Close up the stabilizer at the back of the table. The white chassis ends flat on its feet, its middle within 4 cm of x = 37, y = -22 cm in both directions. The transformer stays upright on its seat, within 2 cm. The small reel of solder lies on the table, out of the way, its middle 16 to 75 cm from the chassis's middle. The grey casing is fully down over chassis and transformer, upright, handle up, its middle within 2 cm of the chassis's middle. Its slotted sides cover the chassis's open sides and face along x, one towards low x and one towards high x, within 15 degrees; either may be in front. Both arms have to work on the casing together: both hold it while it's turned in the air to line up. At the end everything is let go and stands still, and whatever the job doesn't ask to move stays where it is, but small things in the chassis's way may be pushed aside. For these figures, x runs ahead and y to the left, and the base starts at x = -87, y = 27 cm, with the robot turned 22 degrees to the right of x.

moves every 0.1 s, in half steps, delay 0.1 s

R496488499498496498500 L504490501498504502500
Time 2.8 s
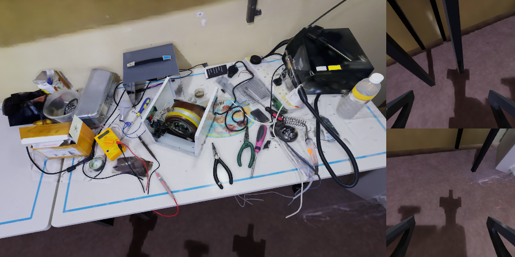C557 R514739209529554579596485475099e492714094 L377737240508554584596517480099e346713127

R488476501495490497500 L506476501497508503500
R480438502492478494500 L513444505495518507500
R476412501490468492500 L519416510494524512500
R476390501493464487500 L525386521499528513500
R473380506493464487500 L530374524498532511500
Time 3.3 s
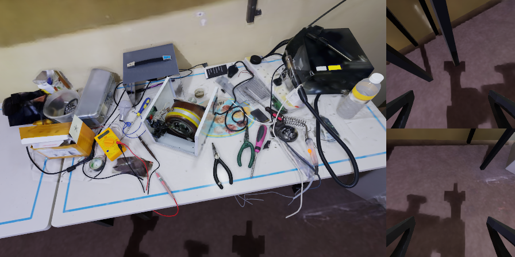C557 R510731207517563575598483492099e498711094 L380731238516564575592519465099e342711131

R467378509493464487500 L529376520499532513500
R467378508493464487500 L525380519497530515500
R468380505491462488500 L528380516497530513500
R470380503491462486500 L527376519497530513500
R472380502491464486500 L526376517497530513500
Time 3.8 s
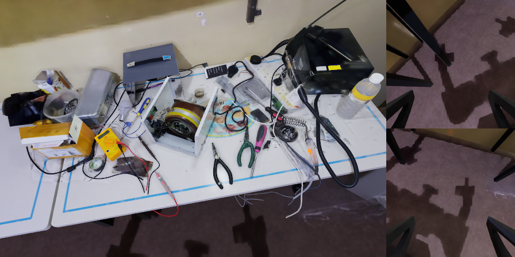C557 R501706206497573568594480526099e513703103 L387707240529574561576521438099e335702149

R469382501491464486500 L524376517497530513500
R470384503491464486500e596396571 L526378515495530513500e468406604
R471384500491466486500e635340562 L522382516495528515500e427354611
R484388493489466478500 L510388518495528522500
R480390492487464480500 L504392518493528524500
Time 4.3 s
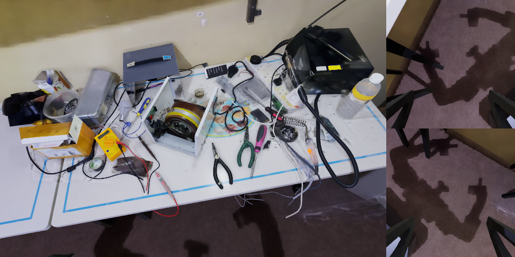C557 R492678206480581555580481557099e534678120 L396678240539582543552519417099e328679173

R467394497486464485500e562312558 L515392519492526518500e466310577
R478400501486466483500e541312552 L515396519492526520500
R492404508486470483500 L506398525492524520493
R485408514484472485500 L514402527491524516493e524326535
R476410522483472487491e478334546 L511406532492522518486e539326526
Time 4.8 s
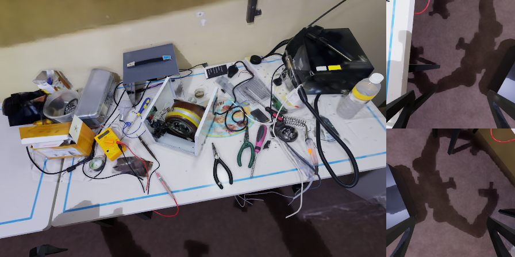C557 R482650205471589536554484583099e545634134 L404653240538590521522514403094e323635190

R472408529484470485491e457328547 L508408537492522520490
R468412538484470485486 L519418541490522519482
R465420545485472487492 L526426543489522517487e612340505
R466426551485474487487 L517430547494518518479
R473426551487476487492e369344538 L506432554499512521486
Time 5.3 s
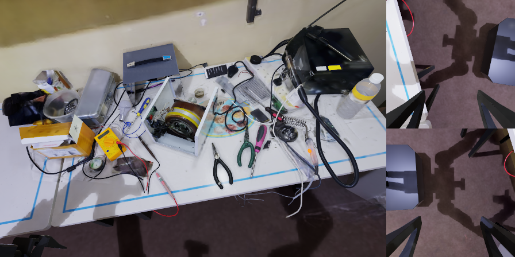C557 R471628209469594511522495597079e533597145 L410633244531595499491502400065e340598194

R488446546493488487492 L502480545500508516488e624430494
R508478533499504488500 L486478540508496519495
R504492516495500497500 L492504520499498506500
R512498506494498493500e473464506 L494496512e519486504
R507492513503502493500 L500488508
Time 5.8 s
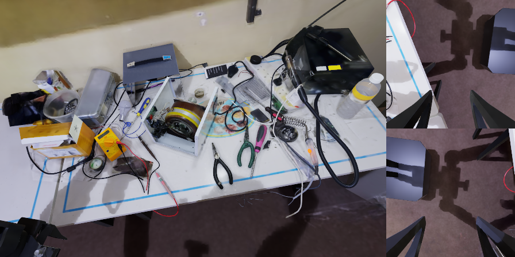C557 R466619215472596502511501599070e516577150 L412628250524597495485499401050e362583193

R500484500 L504480501
R502486500e481450496 L500480500
R503490495e474450496 L500474500
R507490496498500490500 L500480500
R499486494498496492500 L500486500
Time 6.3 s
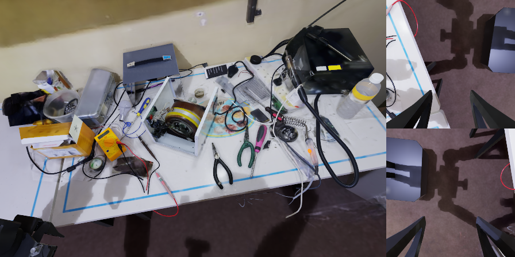C557 R467619217472596504513500599070e512571150 L412625251524597496485499401050e363580193

R497490495499496494500 L500492500
R495494497
hold
hold
hold
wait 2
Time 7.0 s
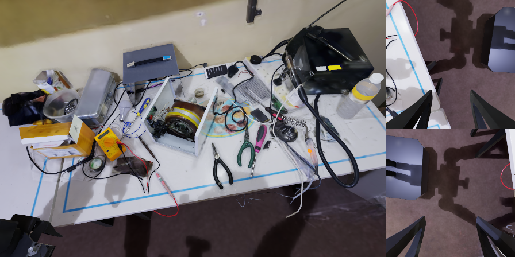C557 R467618216473596503512500599070e512568150 L412624251523597496485499401050e363578193

hold
hold
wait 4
B505498501
B509496502
B514494503
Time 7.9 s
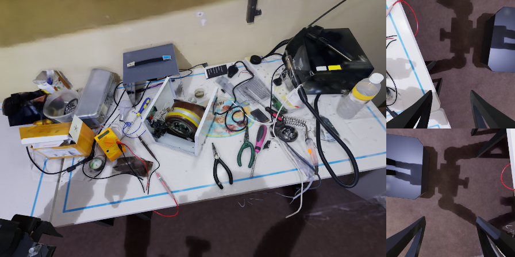C557 R467618216474597503511500599070e511568151 L412624251523597496484499401050e364578194

B517492504
B518492504
B519491504
B519491504
B519491504
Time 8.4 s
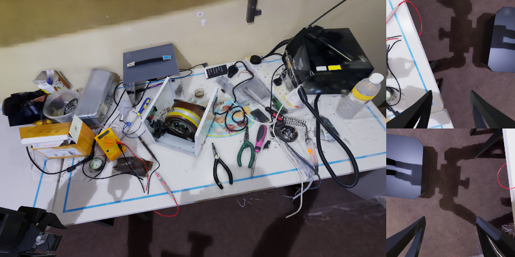C557 R468618221474597503510500599070e513568155 L413624255523597496485499401050e365578197

B519491504
B519491504
B519491504
B518491505
B518492505
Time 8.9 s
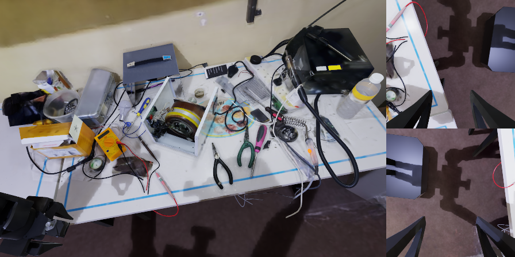C557 R471618227474597502509500600070e516568162 L415624260523597496486499401050e368578202

B518492504
B519492504
B519491504
B519491504
B519491504
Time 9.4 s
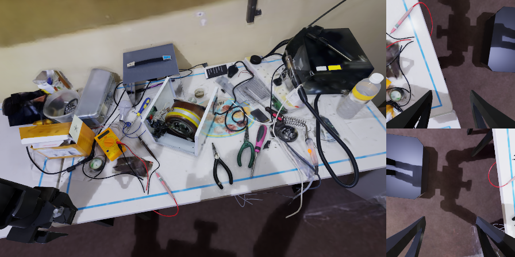C557 R472618232474597502508500600070e519568168 L417624266523597496487499401050e370578207

B519491504
B519491504
B519491504
B518491504
B518491505
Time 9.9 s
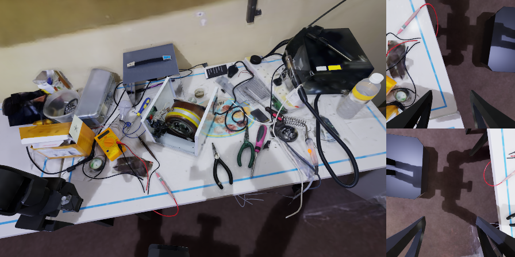C557 R475618238474597502507500600070e522568174 L418624271523597497488499401050e372578211

B518491505
B518491504
B519491504
B519491504
B519491504
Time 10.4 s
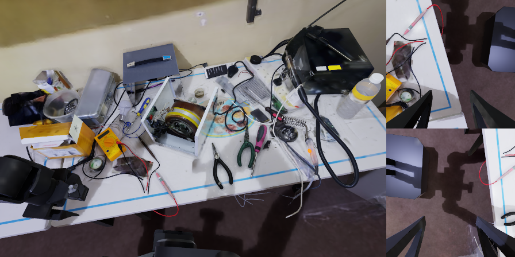C557 R476618244474597502506500600070e524568180 L420624276523597497489499401050e374578216

B519491504
B519492504
B519492504
B518492504
B518491505
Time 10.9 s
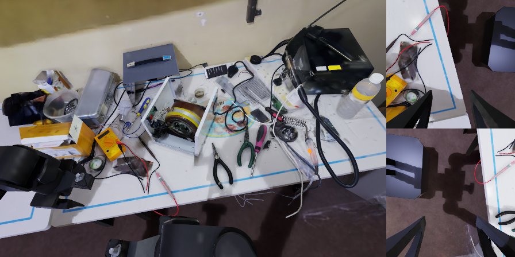C557 R478618249474597501505500600070e527568186 L421624281523597497490499400050e377578221

B518491505
B518491504
B519491504
B519491504
B519491504
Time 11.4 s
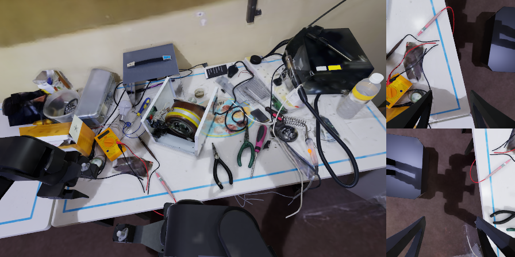C557 R480618255474597501504500600070e529568193 L423624286523597497492499400050e379578225

B519491504
B519491504
B519491505
B519491504
B518491504
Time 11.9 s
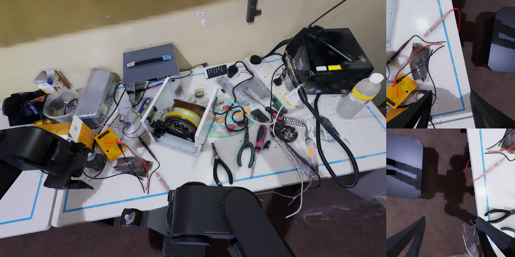C557 R482618261474597501503500600070e531568199 L424624291523597498493499400050e381578230

B518491504
B518491504
B518491504
B519491505
B519491504
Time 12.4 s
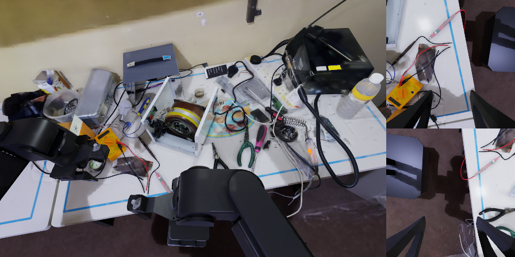C557 R484618267474597501502500600070e534568205 L426624296523597498494499400050e383578235

B519491504
B519491505
B519491504
B518492504
B518492504
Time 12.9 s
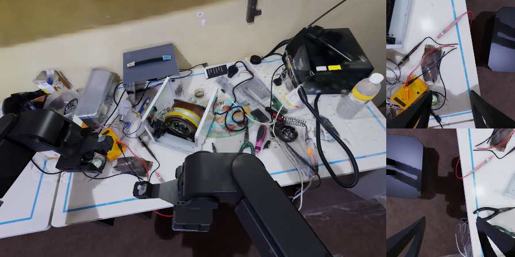C557 R485618273474597500501500600070e536568212 L427624302523597498495499400050e385578240

B518492504
B518491505
B519491505
B519491504
B519491504
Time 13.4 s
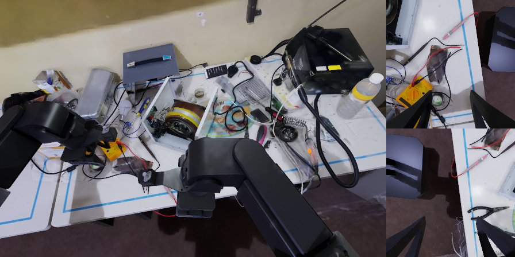C557 R486618278474597500500500600070e538568218 L428624307523597498496499400050e386578244

B519491504
B519491504
B518491504
B518491504
B518491504
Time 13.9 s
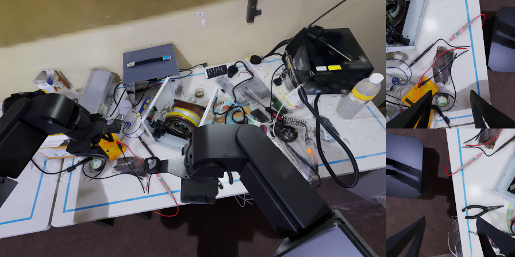C557 R488618284474597500499500600070e540568224 L429624312523597498497499400050e388578249

B518491505
B519491504
B519491504
B519491504
B519491504
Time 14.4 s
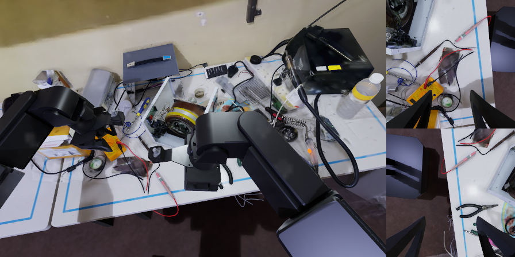C557 R490618290474597500498500600070e542568231 L431624317523597499498499400050e390578254

B519491505
B518491505
B518491504
B518491504
B518491504
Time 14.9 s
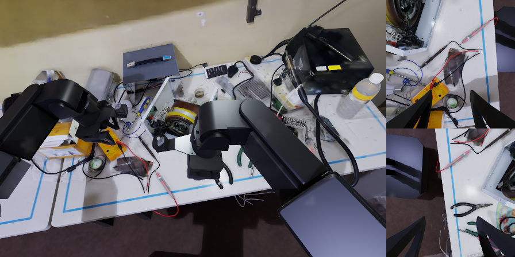C557 R491618296474597499497500600070e544568237 L432624323523597499499499400050e392578259

B519491504
B519491504
B519491504
B519491504
B518491504
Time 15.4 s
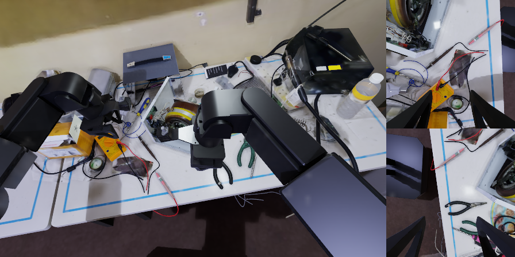C557 R492618302474597499496500600070e546568244 L433624328523597499500499400050e394578264

B518491504
B518491504
B518491505
B519491505
B519491504
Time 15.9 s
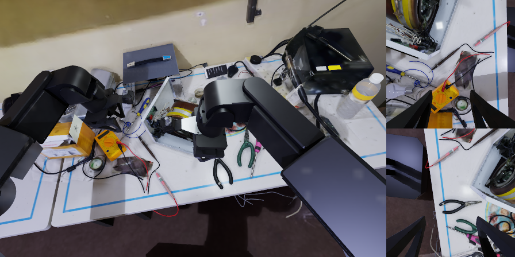C557 R494618308474597499495500600070e548568250 L434624333523597499501499400050e395578269

B519491504
B519491504
B518491504
B518492504
B518492504
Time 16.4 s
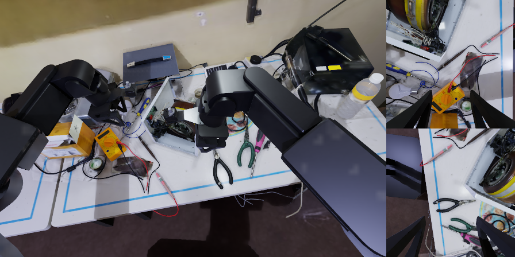C557 R495618314474597498494500600070e550568257 L435624339523597500502499400050e397578274

B518492504
B518491504
B519491505
B519491505
B519491504
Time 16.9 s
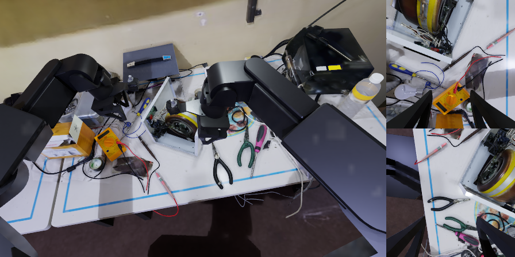C557 R496618319474597498493500600070e552568263 L435624344523597500503499400050e398578278

B519491504
B518491504
B518491504
B518491504
B518491504
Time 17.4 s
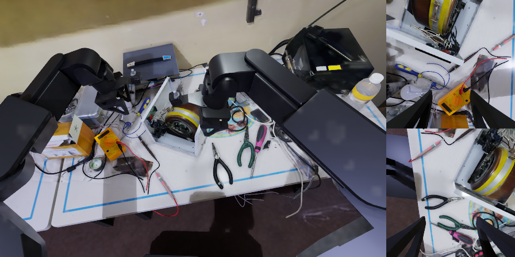C557 R497618325474597498492500600070e553568270 L436624349523597500504499400050e400578283

B518491504
B519491504
B519491505
B519491504
B519491504
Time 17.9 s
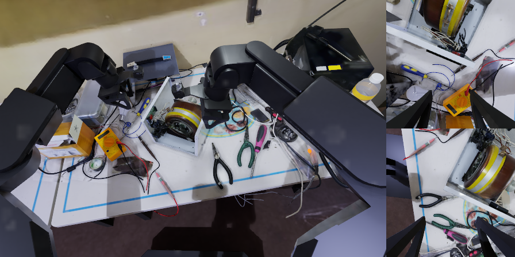C557 R498618331474597498491500600070e555568276 L437624354523597500505499400050e402578288

B518491504
B518491504
B518491505
B518491505
B518491504
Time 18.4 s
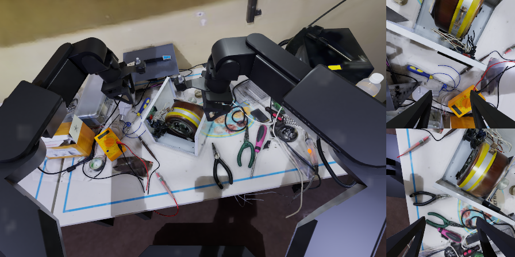C557 R499618337474597497490500599070e556568283 L438624360523597501506499400050e403578293

B519491504
B519491504
B519491504
B519491504
B518491504
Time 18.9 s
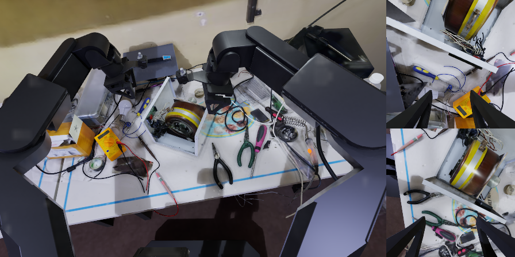C557 R500618343474597497489500599070e558568289 L439624365523597501507499400050e404578298

B518491504
B518491504
B518491504
B518491504
B518491505
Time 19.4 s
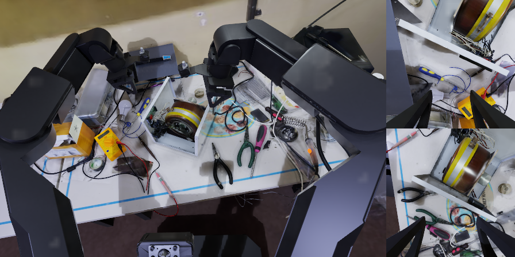C557 R501618349474597497488500599070e559568296 L439624370523597501508499400050e406578303

B518491505
B518491504
B519491504
B519491504
B519491504
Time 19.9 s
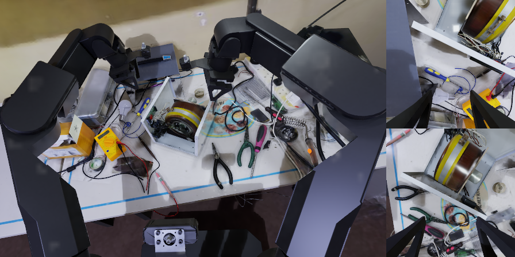C557 R502618355474597497486500599070e561568302 L440624376523597501509499400050e407578308

B519491504
B518491504
B518491504
B518491505
B518491504
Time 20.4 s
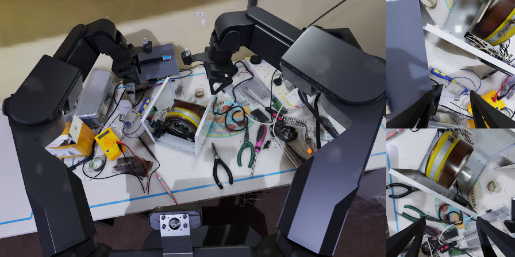C557 R502618361475597496485500599070e562568309 L440624381523597502510499401050e408578313

B518491504
B518491504
B518491504
B518491505
B519491505
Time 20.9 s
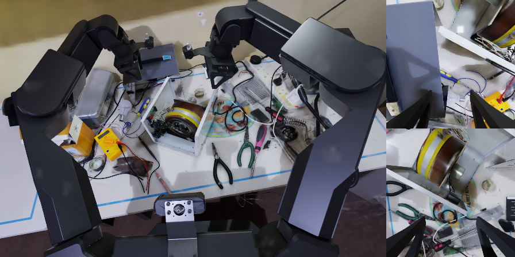C557 R503618367475597496484500599070e563568315 L441624386523597502511499401050e409578318

B519491504
B519491504
B519491504
B518491504
B518491504
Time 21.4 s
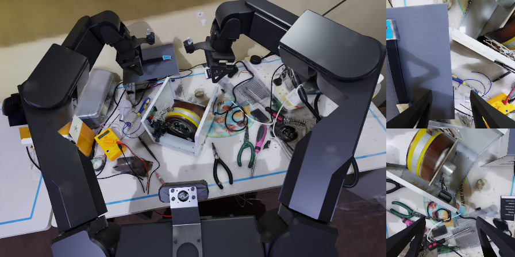C557 R504618373475597496483500599070e564568322 L441624392523597502512499401050e410578323

B518491504
B518491504
B518491504
B518491505
B518491504
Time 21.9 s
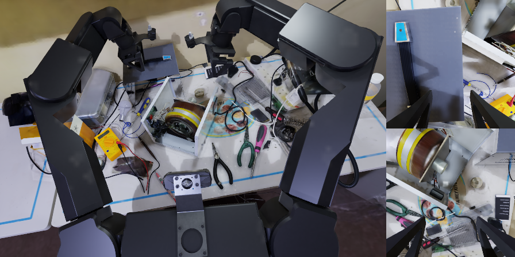C557 R504618379475597496482500598070e565568329 L442624397523597502513499401050e412578328

B518491504
B518491504
B519491504
B519491504
B519491505
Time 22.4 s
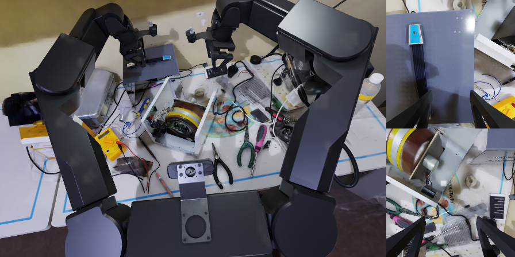C557 R505618385475597495481500598070e566568335 L442624402523597503514499401050e413578333

B518491505
B518491504
B518491504
B518491504
B518491504
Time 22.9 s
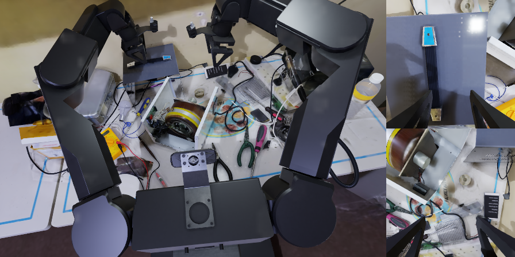C557 R505618391475597495480500598070e567568342 L442624408523597503515499401050e414578338

B518491504
B518491504
B518491504
B519491504
B519491504
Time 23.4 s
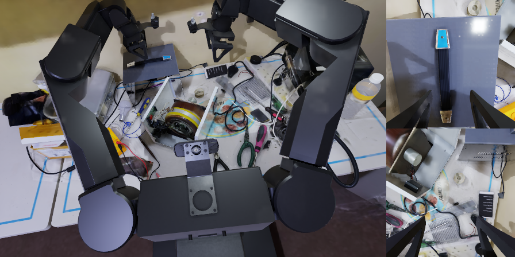C557 R505618397475597495479500598070e568568349 L442624413523597503516499401050e414578343

B519491505
B518491504
B514493503
B509495502
B505496501
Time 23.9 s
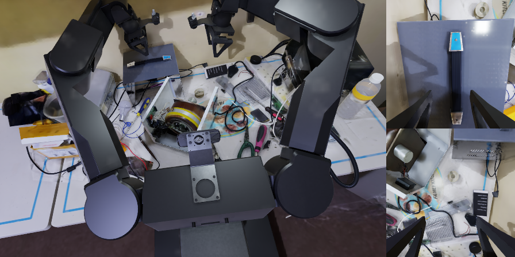C557 R506618403475597495478500598070e569568355 L443624418523597503517499401050e415578348

hold
hold
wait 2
L501514494500498500500
L499528486
L499538474498498498492
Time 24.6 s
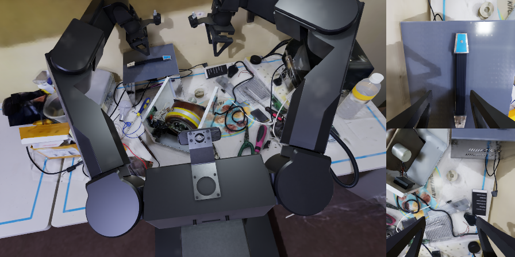C557 R506618404475597495478500598070e569568356 L443627419522597504519500402050e415578349

L495536475500496498492e446510480
L498520478e457512485
L512518485499504492500
L507536493
L499534494
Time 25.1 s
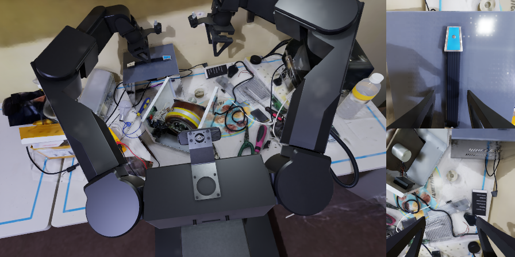C557 R506618404475597495478500598070e569568356 L443633416523597506521501402042e407579346

L497524494
L496516498
L498514496498500498492
L498514496498500500492
L498514496496500500495
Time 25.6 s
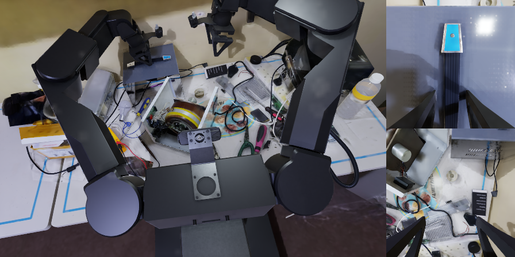C557 R506618404475597495478500598070e569568356 L443636416523597506520501402036e406581346

L496514498
L498514498
L498512498
L500514498498500498465
L500512498498500498465
